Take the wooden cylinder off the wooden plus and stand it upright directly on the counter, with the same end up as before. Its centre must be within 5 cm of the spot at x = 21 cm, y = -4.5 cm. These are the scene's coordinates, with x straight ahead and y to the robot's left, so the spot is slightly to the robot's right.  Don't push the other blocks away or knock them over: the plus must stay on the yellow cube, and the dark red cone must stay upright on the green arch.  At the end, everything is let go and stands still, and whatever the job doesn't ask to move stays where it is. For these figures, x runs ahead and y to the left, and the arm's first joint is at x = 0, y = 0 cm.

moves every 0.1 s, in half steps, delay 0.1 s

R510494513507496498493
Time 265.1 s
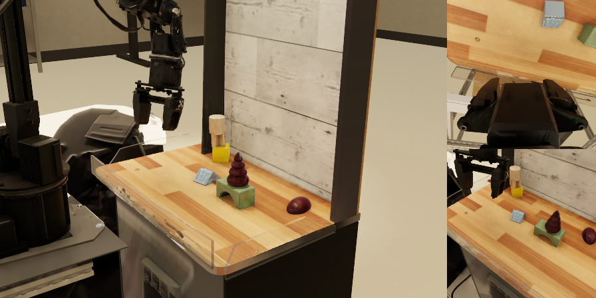C520 R472560445488597481421503561052

R521486525511490496494
R544476552523482489500
R563470574533476485500
R572476581536474485500
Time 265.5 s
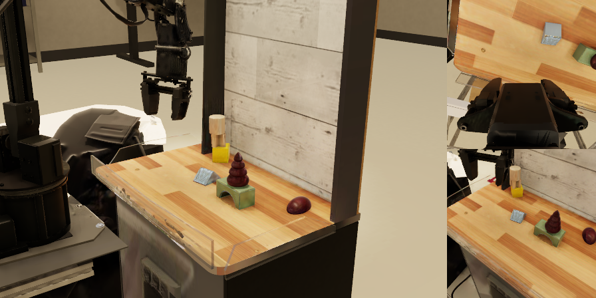C520 R477556452495599490415501553047

R575482583539472484500
R572490581538476486500
R567500574534478488500
R543524549526484492500
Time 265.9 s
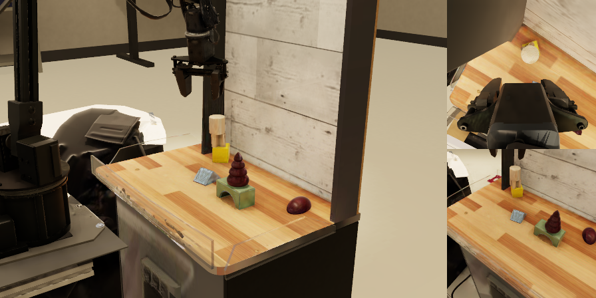C520 R491553468506599516406500535047

R524548525518490493500
R508542509510494497500
R500536497
R500520497
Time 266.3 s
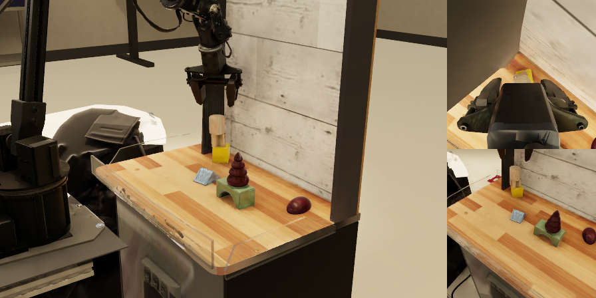C520 R496558474510596528404502527047

R500510500
R501506498
R501506498
R500506500
R498504499
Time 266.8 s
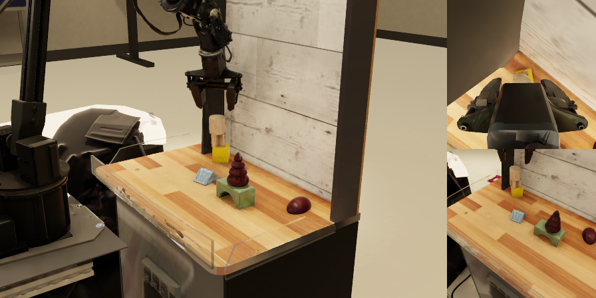C520 R496559474509596528404502527047

R498504499
hold
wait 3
R502514501
R504530501
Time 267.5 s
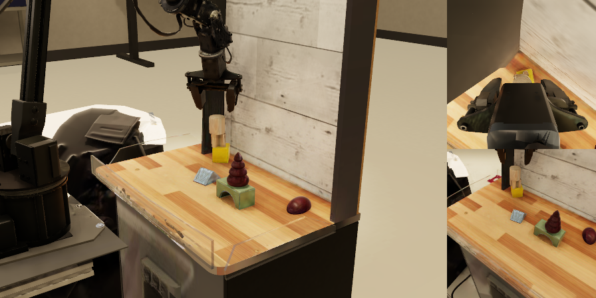C520 R496560474509595528404501527047

R502540501
R500540500
R500530497
R498522499
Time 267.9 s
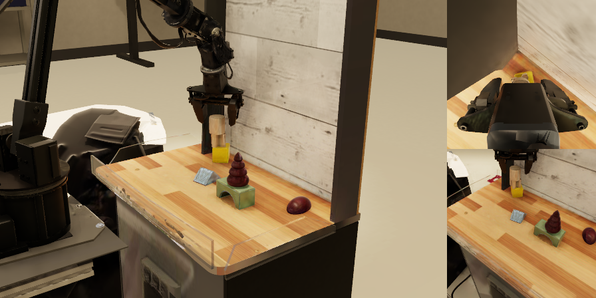C520 R496567474509595528404501527047

R500510500499500502460
R500502500499500502460
R498500499497500500467
R500500500500500500473
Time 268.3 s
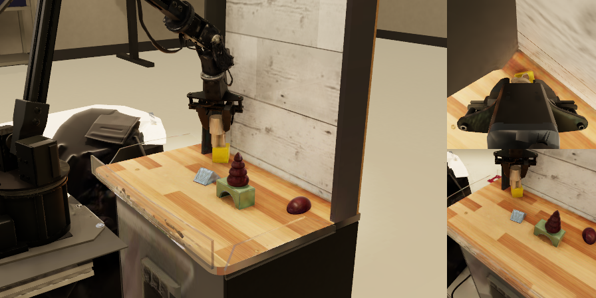C520 R496569474509596528404501527028

R500498500500500500473
R498498499500500500473
R500486503
R504472505503500500490
R504454505
R500440503
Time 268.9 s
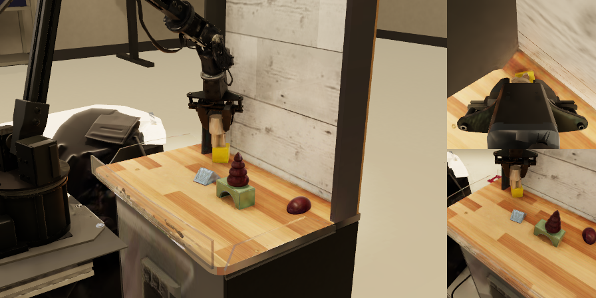C520 R496569474508596527404500527028

R502452501
R503472502
R503486500
R502488501
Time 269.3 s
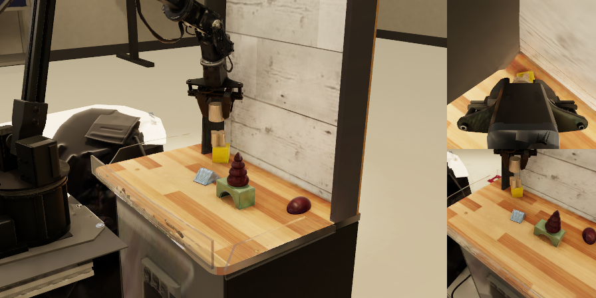C520 R496563474508595529404500527028

R502488501
R502490501
R502490501
R502492501
R500494503
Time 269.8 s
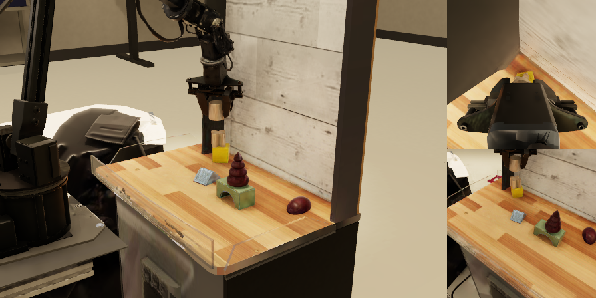C520 R496563474508595529404500527028

hold
hold
hold
R491500481500506500490
R483498463498512499490
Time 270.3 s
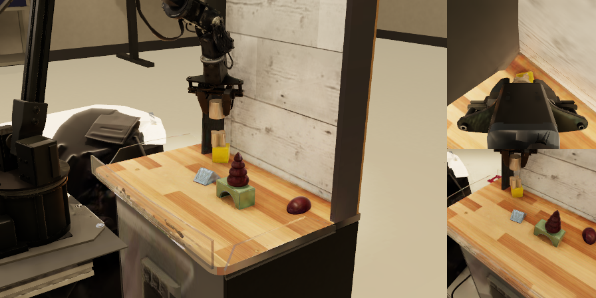C520 R496562474508595529404499528028

R472498430498524499490
R465502402498532499490
R470504389501542498490
R477504386502548497490
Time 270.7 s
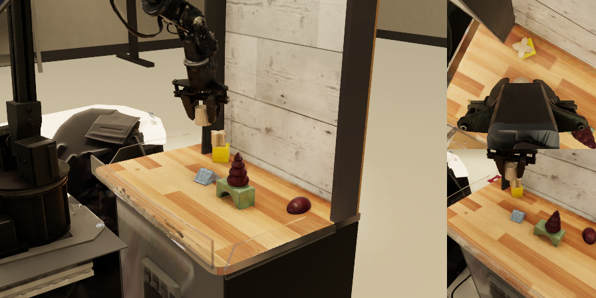C520 R490561459511596526411498546028

R484510384500552497490
R488516384500554497490
R499524387500554497490
R502532387500552497490
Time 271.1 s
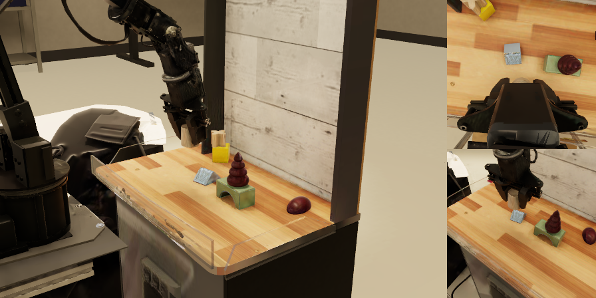C520 R487563437520596519434499575028

R506552400498546499490
R507566413498540499490
R504572444499530502490
R497576468498520503490
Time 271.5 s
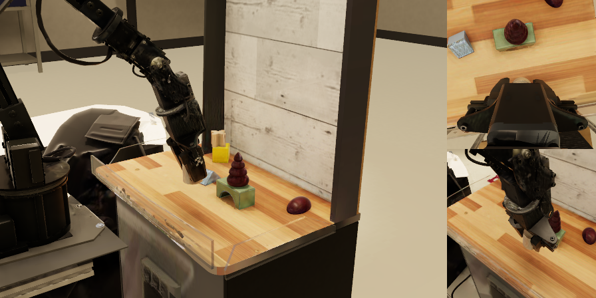C520 R489572419529595513460499591028

R493560485496508505490
R489544492496500505490
R494528495
R494520495
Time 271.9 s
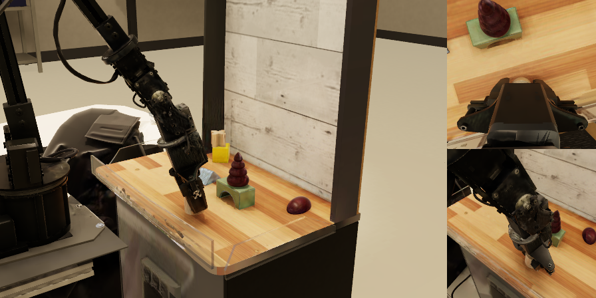C520 R489581417529595511466499594028

R495514496
R495508496
R494508495
R494508498
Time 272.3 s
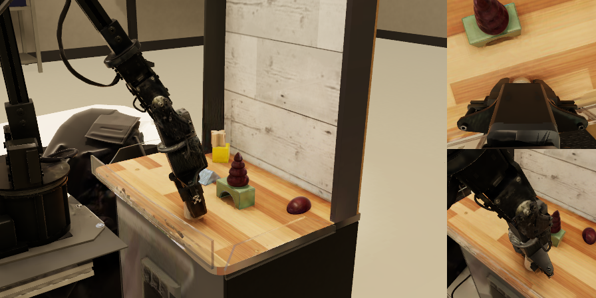C520 R489582417528595511466500594028

R495508496
R494506498
hold
hold
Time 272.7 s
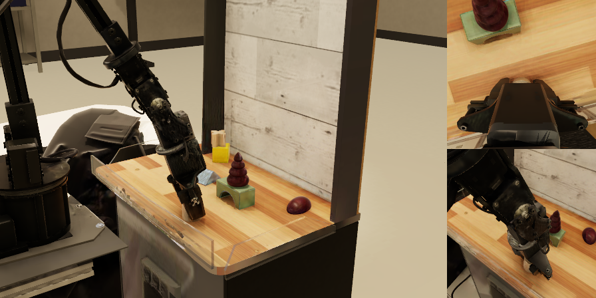C520 R488583416528595510466500594028

R500502500500500500525
R500502500499500502525
R500500500500502500521
R500500500500500500505
hold
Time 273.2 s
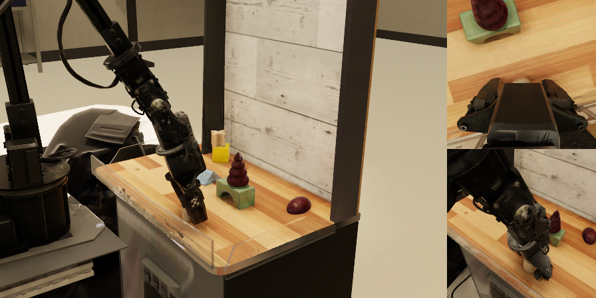C520 R488583416528595510466500594051

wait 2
R500480500
R500460500
R502426501
R508400503
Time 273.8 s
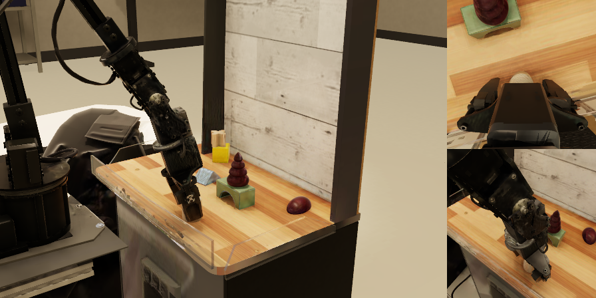C520 R486580416524597509465500594051

R514402505503500492500
R510418503503500492500
R507452500
R507476500
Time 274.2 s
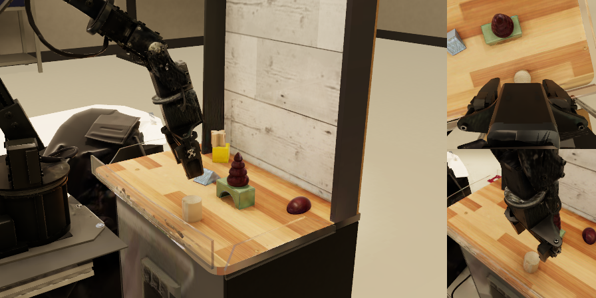C520 R488564416526596510466500594051

R503490500
R501492498
R501494498
R503492500
R503494500
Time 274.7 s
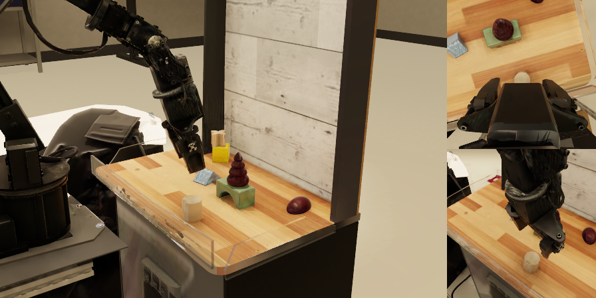C520 R488563416526596510466500594051

R501496498
hold
hold
hold
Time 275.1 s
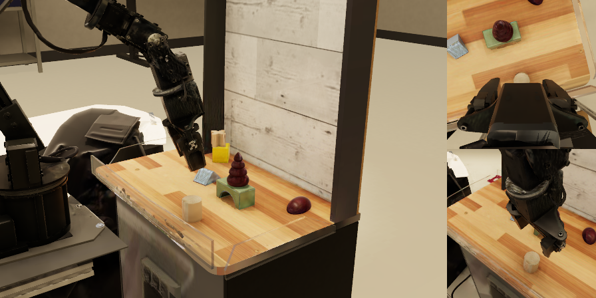C520 R488563416527596510466500594051

hold
hold
hold
hold
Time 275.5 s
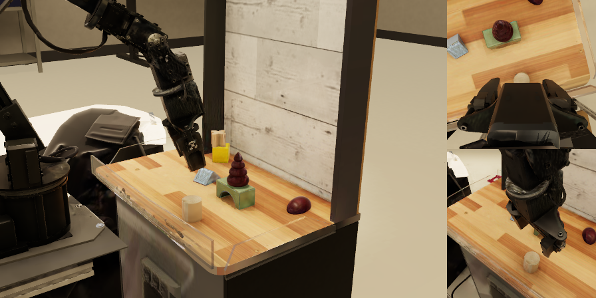C520 R488563416527596510466500594051

hold
hold
hold
hold
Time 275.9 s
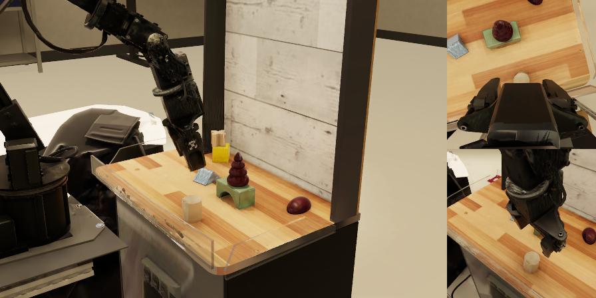C520 R488563416527596510466500594051

hold
hold
hold
hold
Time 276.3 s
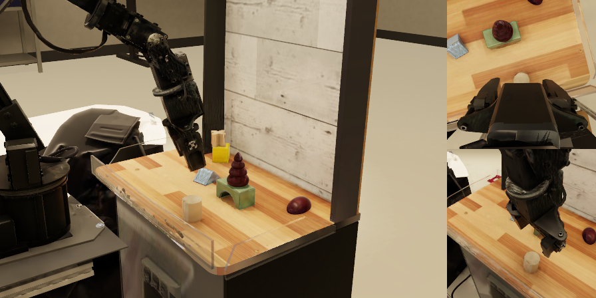C520 R488563416527596510466500594051

done
